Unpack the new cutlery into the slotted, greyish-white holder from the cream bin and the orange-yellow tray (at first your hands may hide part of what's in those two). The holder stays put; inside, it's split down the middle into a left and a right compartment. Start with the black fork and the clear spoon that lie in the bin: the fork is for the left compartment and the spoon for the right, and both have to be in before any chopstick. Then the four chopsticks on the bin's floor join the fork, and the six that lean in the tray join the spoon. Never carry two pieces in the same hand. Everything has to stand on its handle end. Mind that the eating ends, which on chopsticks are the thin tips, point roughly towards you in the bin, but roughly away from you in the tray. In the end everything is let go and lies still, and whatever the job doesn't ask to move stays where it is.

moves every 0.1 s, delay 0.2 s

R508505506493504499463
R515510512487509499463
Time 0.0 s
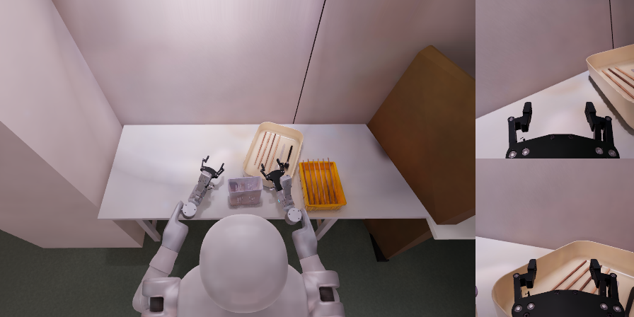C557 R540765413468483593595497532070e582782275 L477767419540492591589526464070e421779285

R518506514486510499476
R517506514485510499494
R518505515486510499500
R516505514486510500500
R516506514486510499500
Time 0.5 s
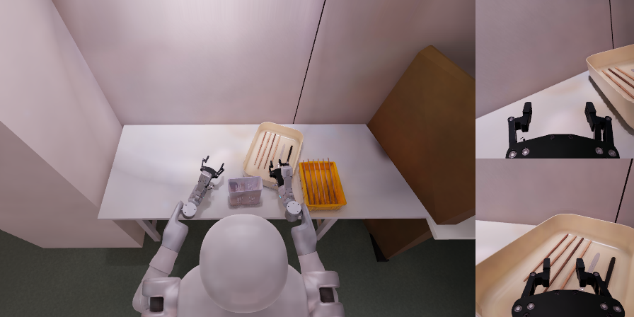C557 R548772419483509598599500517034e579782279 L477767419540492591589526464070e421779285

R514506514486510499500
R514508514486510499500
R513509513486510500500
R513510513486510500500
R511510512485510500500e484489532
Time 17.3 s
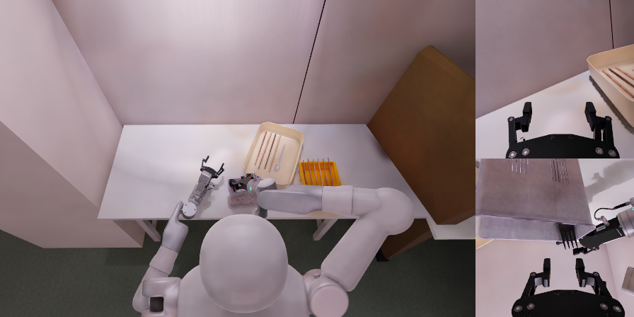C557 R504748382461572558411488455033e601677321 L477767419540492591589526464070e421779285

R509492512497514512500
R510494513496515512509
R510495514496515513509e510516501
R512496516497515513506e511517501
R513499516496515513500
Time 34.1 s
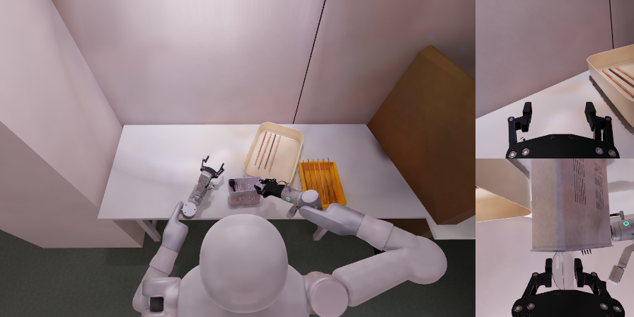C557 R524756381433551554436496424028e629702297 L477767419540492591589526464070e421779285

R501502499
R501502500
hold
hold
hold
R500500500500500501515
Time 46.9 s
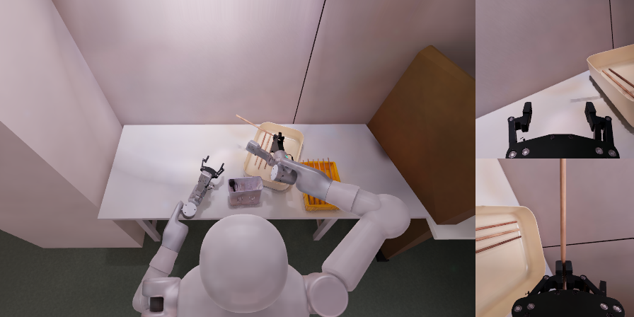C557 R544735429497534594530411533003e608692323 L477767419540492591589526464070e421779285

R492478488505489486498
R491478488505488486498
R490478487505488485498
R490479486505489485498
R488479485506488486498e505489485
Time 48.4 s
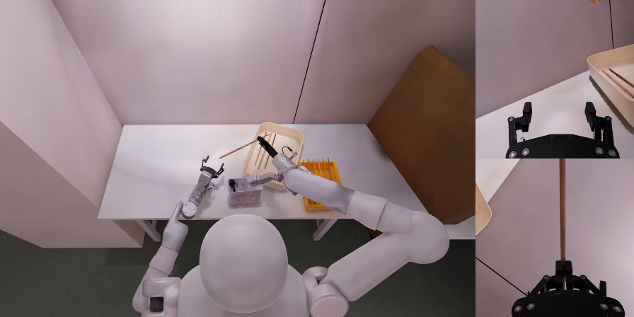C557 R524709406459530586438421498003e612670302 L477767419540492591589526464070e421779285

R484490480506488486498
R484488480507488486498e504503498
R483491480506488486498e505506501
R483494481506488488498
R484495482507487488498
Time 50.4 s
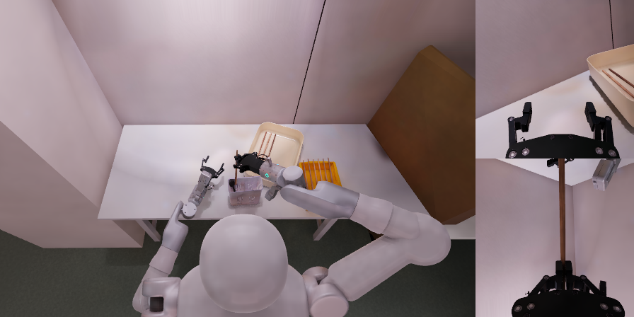C557 R501704381435545561430497428003e614671301 L477767419540492591589526464070e421779285

hold
hold
hold
R498514502499500499498
R495529503498500498498
R494536502497500497498
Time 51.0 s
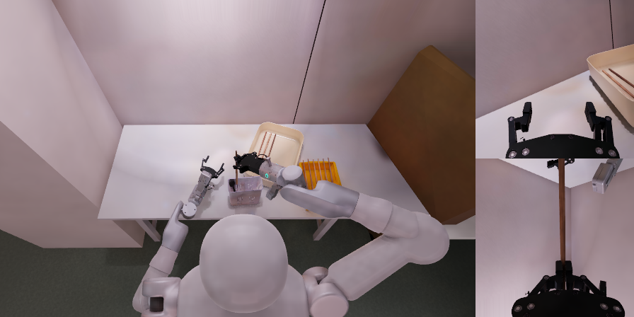C557 R501705381435545561431499427003e613672303 L477767419540492591589526464070e421779285

R494537501497500497498
R494538502497500498498
R494540501496500498498e494511518
R497526500497500498498e497509512
R495524499498499498498
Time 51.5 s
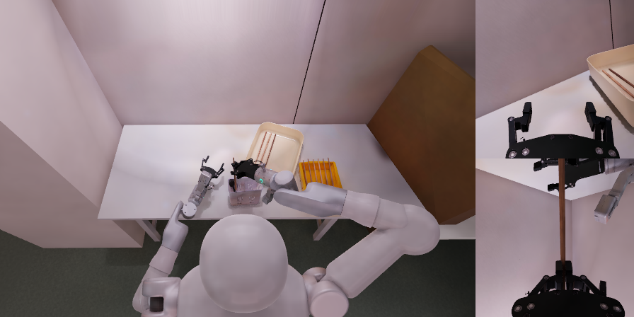C557 R499721383437550559431498428003e611674309 L477767419540492591589526464070e421779285

R494530501498499498498
R495536501497500498498
R497525501
R497520500498500498498
R497519501
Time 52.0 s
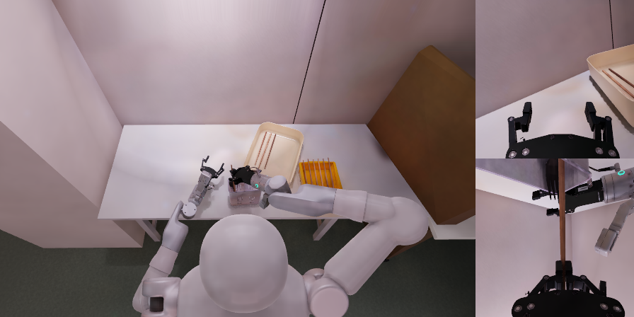C557 R496735384438554557431497428003e608677315 L477767419540492591589526464070e421779285

R497517501499499499498e496509509
R498514500498500499498e498508508
R498511500
R497509500
R498508500
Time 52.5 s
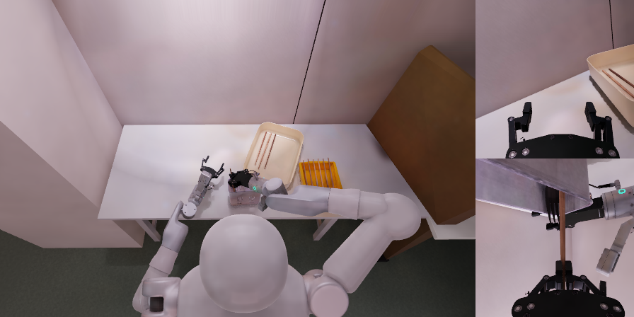C557 R495743384439557556431497428003e606680319 L477767419540492591589526464070e421779285

R499509500499500499498
R499509501
R498507500
R499504500
hold
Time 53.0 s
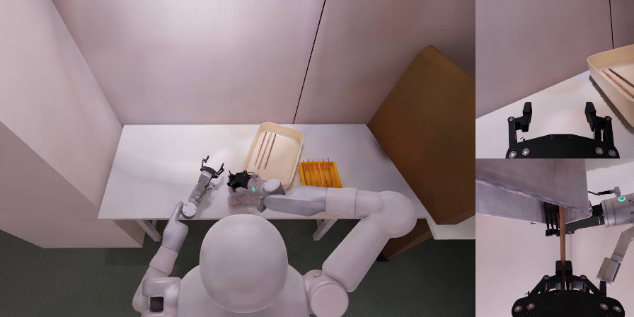C557 R495746385439557555431496428003e605681321 L477767419540492591589526464070e421779285

hold
hold
R500501500500500500514
R500500499500499500513
R503495497500499500509
R506491496
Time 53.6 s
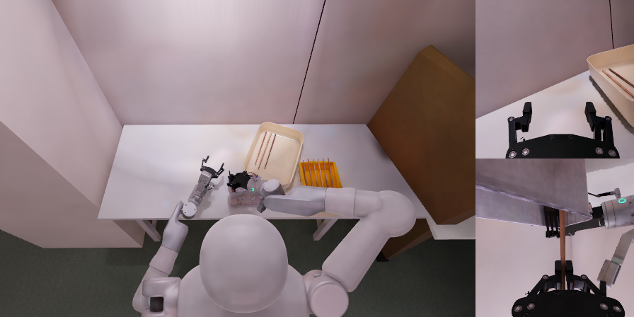C557 R495747385439557555431496428009e605682321 L477767419540492591589526464070e421779285

R508484495495505505500
R510480495490510510500
R510478501490511512500
R509479505491511512500
R508482509491512512500
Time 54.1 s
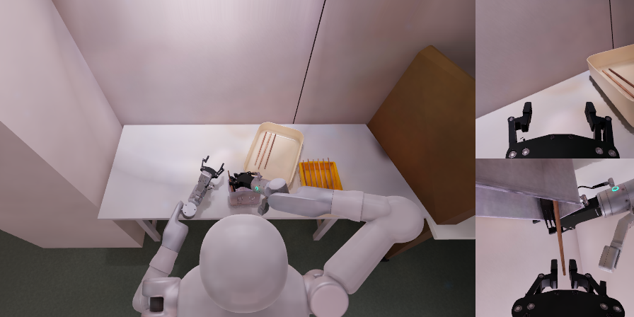C557 R498742383439558555426483435015e609682317 L477767419540492591589526464070e421779285

R508483511491512513500
R508485513492513513500
R509488514492513513500
R508490514492513512500e506512501
R509492516492514512500
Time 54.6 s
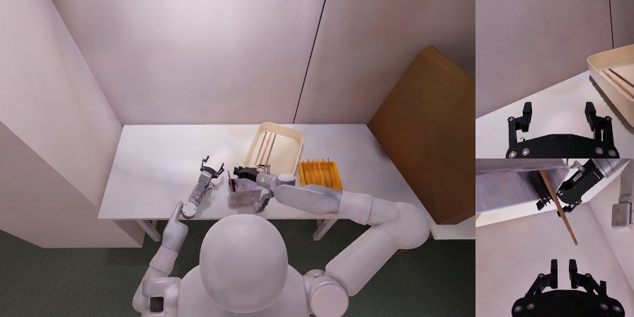C557 R503734388439553560421456458015e613685314 L477767419540492591589526464070e421779285

R507494516492513513500
R508496517493513513500
R508497518493514512500
R508499518493514512500
R507500517493513512500
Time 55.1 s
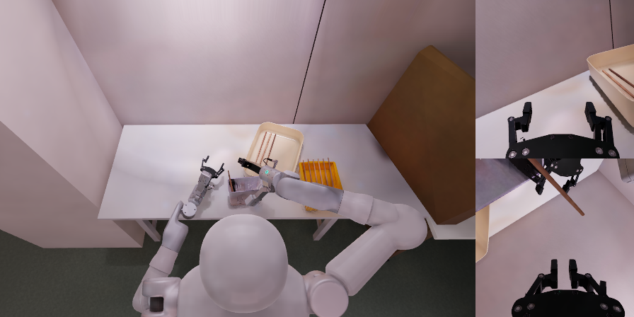C557 R507731396444547568426434485015e615689315 L477767419540492591589526464070e421779285

R506502517493513512500
R506503518493514513500
R506504517493514512500
R506505517493513512500
R505506517494513512500
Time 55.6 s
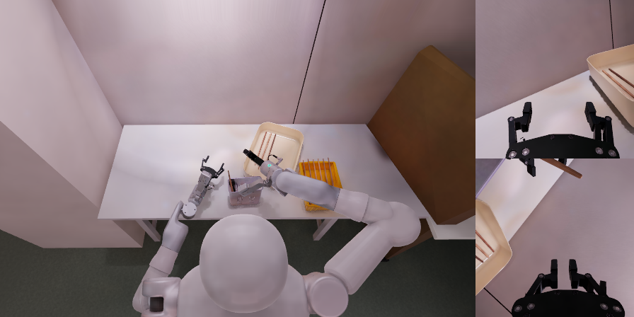C557 R512732406453544576443419512015e613693319 L477767419540492591589526464070e421779285

R507508517494514512500
R506509516493514512500
R506509516493514512500
R506510516494514512500e492520510
R507511516494514512500e492522510
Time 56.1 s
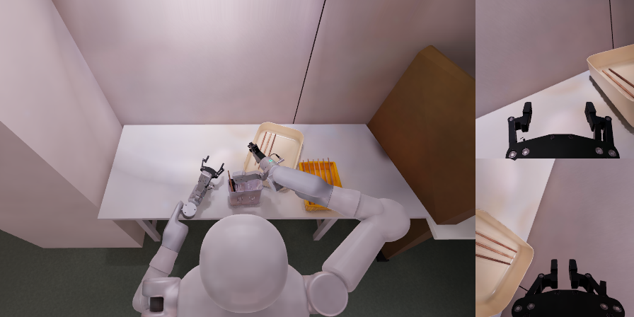C557 R517735415464544582469411534015e610699324 L477767419540492591589526464070e421779285

R507514514493514512500
R507514514493514512500
R507514514493514512500
R507515513494514512500
R507515512494515512500
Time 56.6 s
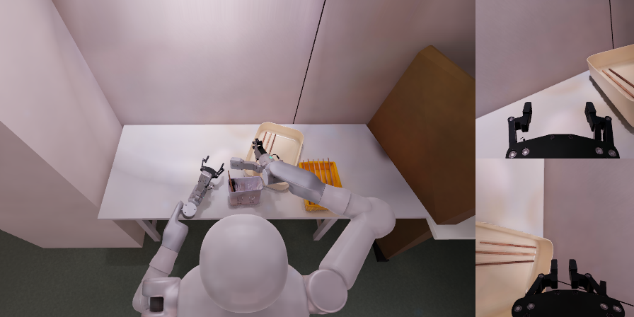C557 R522741423477547585500412548015e606709329 L477767419540492591589526464070e421779285

R508518511493515512500
R507518511493514511500
R508519510493514511500
R508518510493515512500
R508520509493515512500
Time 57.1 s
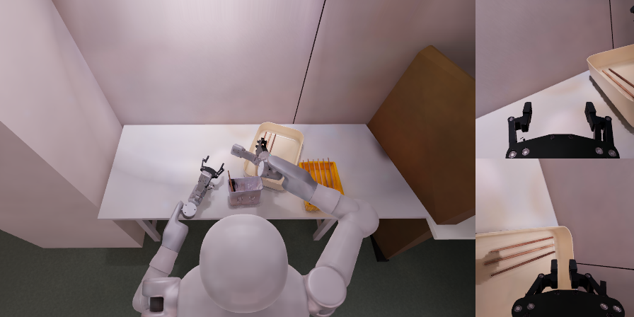C557 R527749429490552585531421553015e600720332 L477767419540492591589526464070e421779285

R508521508493515512500
R511517509494515510500
R510515508495515510500
R509517506494515511500
R508519505493515511500
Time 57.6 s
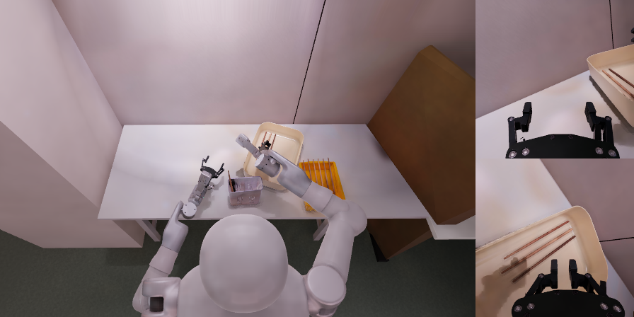C557 R532760433501561579562438548015e593727334 L477767419540492591589526464070e421779285

R508519504494515511500
R507519503494515511500
R506521501493516511500e486511501
R506519501494516511500e488506502
R507516502495516510500
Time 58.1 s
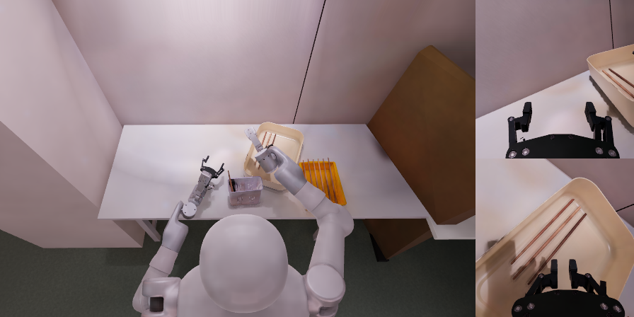C557 R536769435509570571584457533015e586735335 L477767419540492591589526464070e421779285

R506517500494516511500
R503517499494515511500
R504516499494516510500e493496503
R503515498494516510500e495492504
R506508501496515508500
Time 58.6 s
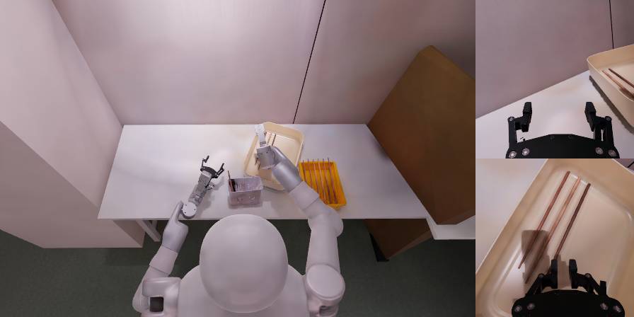C557 R539779434513580559597478509015e580739336 L477767419540492591589526464070e421779285

R502505500498510506500
R500505499498509505500
R500507498497510505500e497495503
R500507499497510506500e498493503
R503501502500507503500
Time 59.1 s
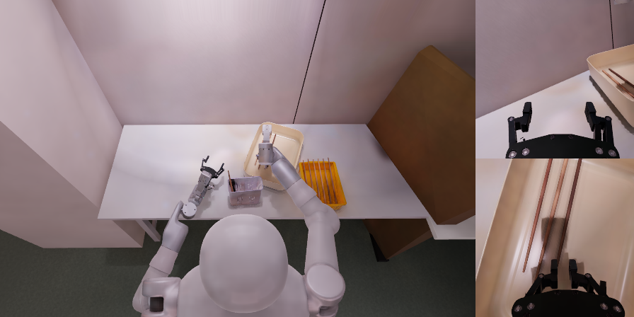C557 R540784434514585551599491488015e577738337 L477767419540492591589526464070e421779285

R502502500499509504500
R500504498498512506500
R499505498498511505500
R499503499499505502500e499493502
Re503493502
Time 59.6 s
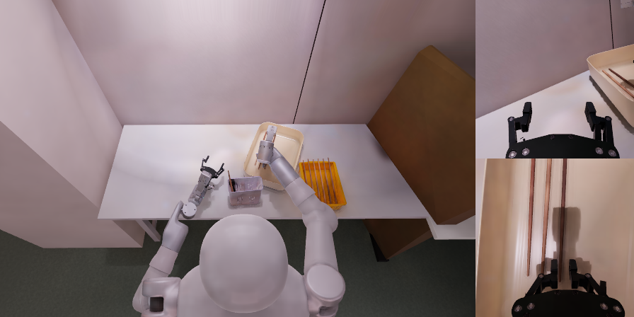C557 R541787433515587546596499471015e575737338 L477767419540492591589526464070e421779285

R504496503
R503497502
R502498501
R502498501
R502498501
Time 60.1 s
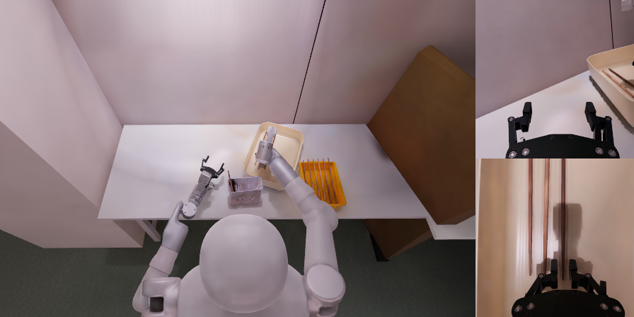C557 R540788433515588545595500469015e575736338 L477767419540492591589526464070e421779285

hold
hold
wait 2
R501511501
R501523503
R502529503
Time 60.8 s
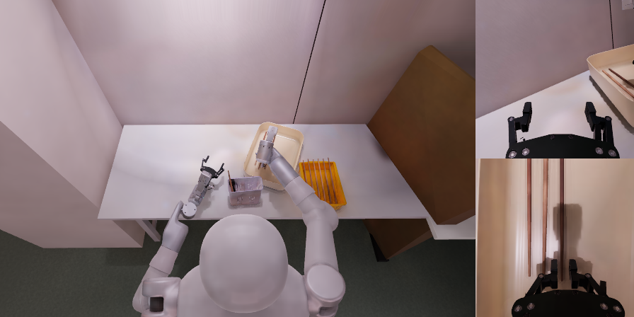C557 R540788433515588545595500468015e575736338 L477767419540492591589526464070e421779285

R500528502
R500520501
R499514499
R498510499499500501495
R498508498499500501495e500497501
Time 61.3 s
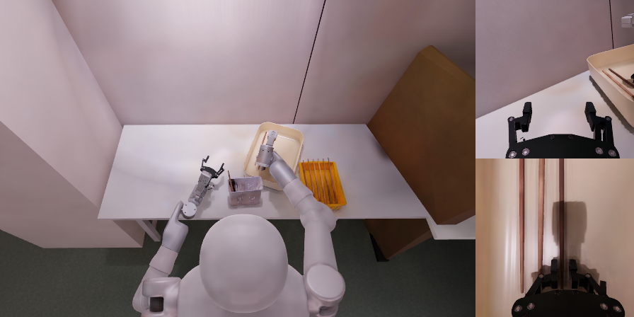C557 R541798435515588545595500468015e573737338 L477767419540492591589526464070e421779285

R499506498e501496502
R500504499
R500505499499500500490
R500505498499500500490
R498503498
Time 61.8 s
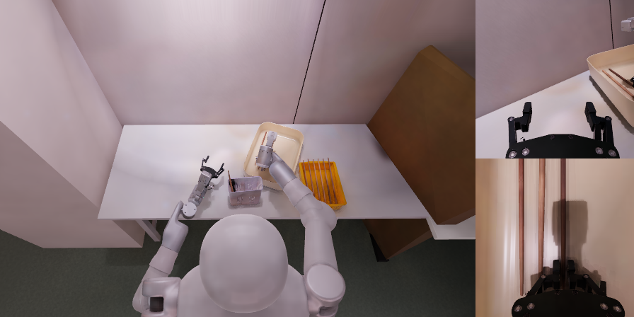C557 R541800435515588545595500468007e573737338 L477767419540492591589526464070e421779285

R498503498
R497494498
R497484497
R498465498504500499498e515488502
R500451499509500498498e522485501
R501445501514499496498
